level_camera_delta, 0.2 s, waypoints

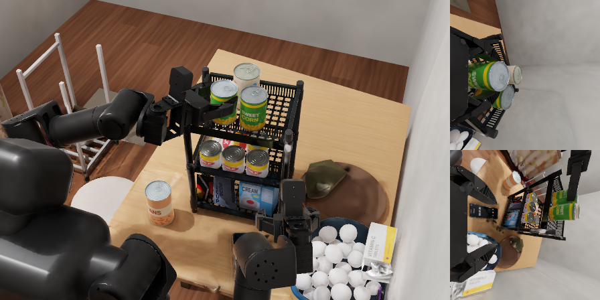R 142 1029 760, -4 57 82, 100 -1 6, 94. L 3 897 1041, 71 20 68, 69 1 -72, 70. Camera 1337, 0 73 68, 100 0 0

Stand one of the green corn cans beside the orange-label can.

L499468497501500497485
